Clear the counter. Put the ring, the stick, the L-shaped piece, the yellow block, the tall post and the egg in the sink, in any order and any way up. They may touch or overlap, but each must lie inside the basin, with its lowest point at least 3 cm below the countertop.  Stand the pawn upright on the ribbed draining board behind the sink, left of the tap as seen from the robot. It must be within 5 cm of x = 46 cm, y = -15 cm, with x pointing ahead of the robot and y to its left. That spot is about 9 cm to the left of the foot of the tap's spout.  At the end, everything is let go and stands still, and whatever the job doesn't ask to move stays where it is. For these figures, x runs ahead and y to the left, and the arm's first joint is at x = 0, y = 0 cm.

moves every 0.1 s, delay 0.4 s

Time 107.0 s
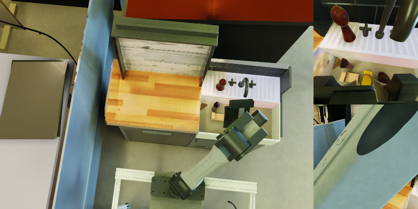C574 R585846336493572569600504506053

R496418493498499502500
R496420482500498501521
R495424472502496501521
R494443460501498500511
R496457456500499499500
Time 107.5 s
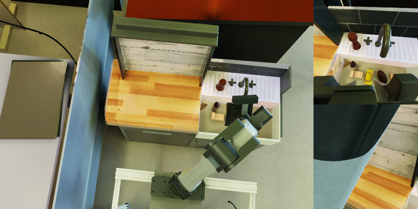C574 R583827335491573568600506506053

R497473467500500499500
R498482479500501499500
R497490490
R497492495
R498493496
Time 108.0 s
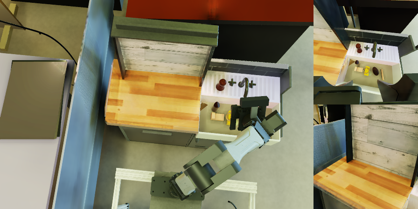C574 R585802325493571570600502507074

R499492497
R500492497
R500492497
R500493498
R500496498
